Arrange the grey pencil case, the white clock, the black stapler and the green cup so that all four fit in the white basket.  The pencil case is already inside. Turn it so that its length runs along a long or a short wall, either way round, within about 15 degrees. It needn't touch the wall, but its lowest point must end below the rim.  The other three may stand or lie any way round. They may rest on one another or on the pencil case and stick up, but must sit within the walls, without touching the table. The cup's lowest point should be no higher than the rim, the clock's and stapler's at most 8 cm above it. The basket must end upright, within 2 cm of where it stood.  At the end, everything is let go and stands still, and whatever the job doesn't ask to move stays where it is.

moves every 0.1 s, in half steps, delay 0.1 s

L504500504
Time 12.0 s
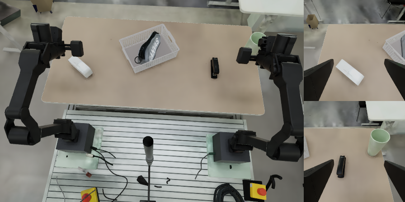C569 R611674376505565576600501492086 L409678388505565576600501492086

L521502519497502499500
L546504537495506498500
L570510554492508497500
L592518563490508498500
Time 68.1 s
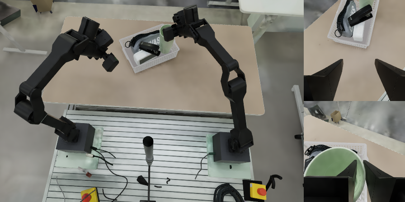C569 R527697428457561567586506550008 L456684379538581545564513424054

R499512503
R497512504
R499510503499502498492
R499510503
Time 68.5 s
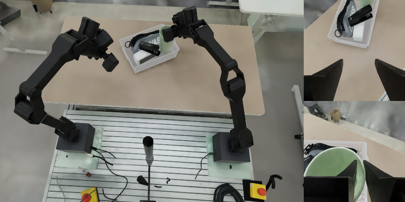C569 R527699429458562566587506550008 L456684379538581545564513424054

R499508503
R499508503498500501492
R499508503
R499508503497500499492
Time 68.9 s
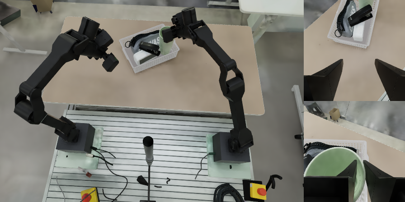C569 R527701429459563566587506549008 L456684379538581545564513424054

R501506502
R498504501
R499506503
R499510503
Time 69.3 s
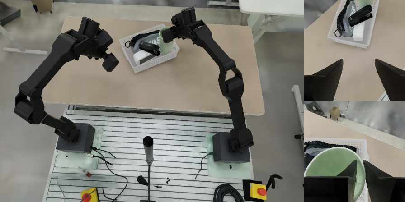C569 R526703430459564565587506549008 L456684379538581545564513424054

R499510503
R499508503497500499492
hold
hold
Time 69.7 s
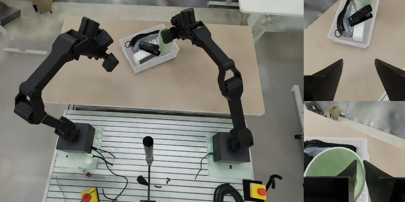C569 R526704430459565564587506549008 L456684379538581545564513424054

hold
hold
hold
hold
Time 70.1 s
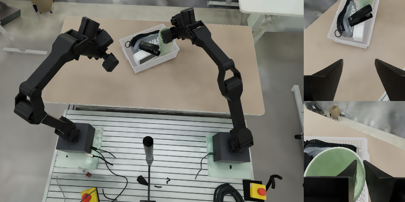C569 R526704430459565564587506549008 L456684379538581545564513424054

hold
R502502499500500500530
R502500499500500500530
R499500498500500500526
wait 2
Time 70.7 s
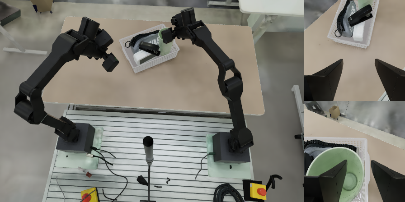C569 R526704430459564564587506549040 L456684379538581545564513424054

hold
hold
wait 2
R505488488
R509476478
